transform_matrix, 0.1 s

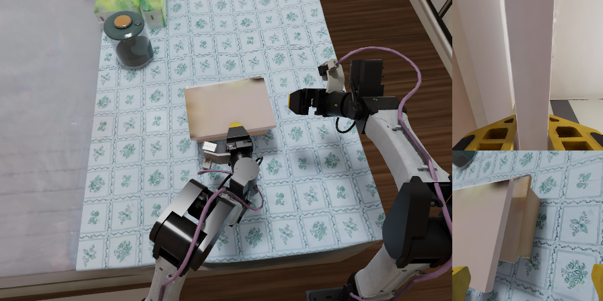R 485 -186 181, 61 47 -63, 22 -87 -43, 94. L 455 5 126, 100 5 0, 0 0 100, 14. Camera 15 55 874, 45 -2 -89, -10 -99 -2
right matrix: 0.759 0.223 0.612 0.485 -0.124 -0.873 0.472 -0.186 0.639 -0.434 -0.635 0.181; gripper: 0.094
left matrix: -0.046 0.003 0.999 0.455 0.999 0.005 0.046 0.005 -0.005 1.000 -0.003 0.126; gripper: 0.014

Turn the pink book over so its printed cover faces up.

left matrix: -0.047 -0.038 0.998 0.454 0.998 0.035 0.049 0.006 -0.037 0.999 0.037 0.139; gripper: 0.000
